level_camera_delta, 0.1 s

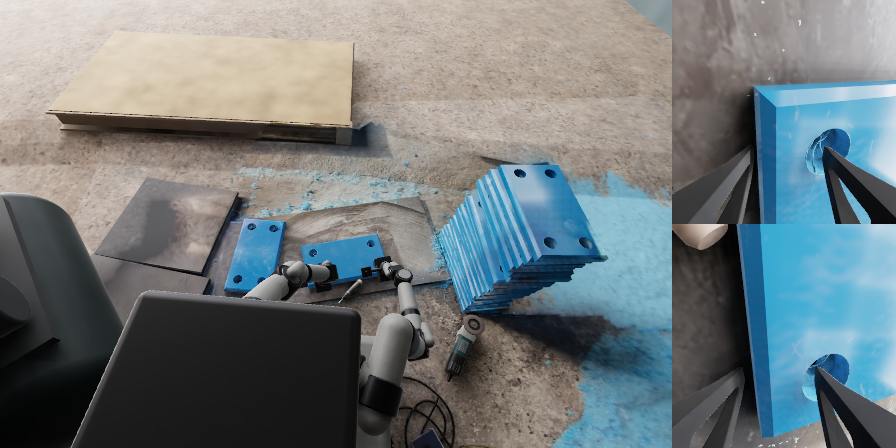R 223 1326 631, -18 93 31, -19 -34 92, 55. L -47 1322 580, -19 93 32, -19 -36 92, 55. Camera 1349, 2 83 56, 100 -2 0

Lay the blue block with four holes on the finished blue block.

R500500500500500500501 L500502498500500500501
